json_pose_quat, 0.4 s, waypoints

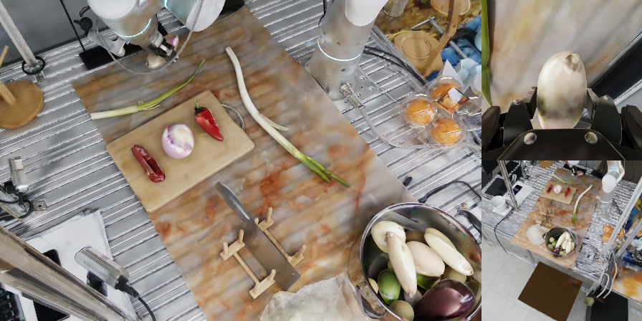R 417 -281 61, -25 -38 -89, 55 -81 19, 58. Camera 623 546 990, -24 -39 -89, -88 48 2
{"arm": {"position": [0.417, -0.281, 0.061], "rotation": [0.152, 0.935, 0.266, -0.176], "gripper": 0.058}}

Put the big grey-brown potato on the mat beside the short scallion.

{"arm": {"position": [0.415, -0.282, 0.052], "rotation": [0.152, 0.935, 0.265, -0.178], "gripper": 0.019}}
